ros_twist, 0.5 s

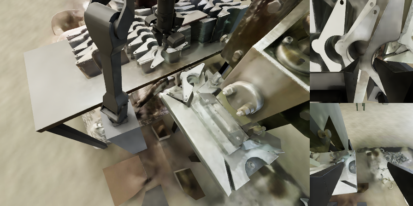R 345 -228 268, 75 1 -66, 1 -100 0, 86. L 282 425 128, -1 -2 -100, 25 -97 2, 27. Camera 67 3 527, 17 40 -90, 92 -38 1

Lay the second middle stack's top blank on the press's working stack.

right_twist: {linear: {x: 0.000, y: 0.000, z: 0.000}, angular: {x: 0.00, y: 0.00, z: 0.00}}
right_gripper: {position: 0.086}
left_twist: {linear: {x: 0.108, y: -0.188, z: -0.025}, angular: {x: -0.03, y: -0.03, z: 0.58}}
left_gripper: {position: 0.000}
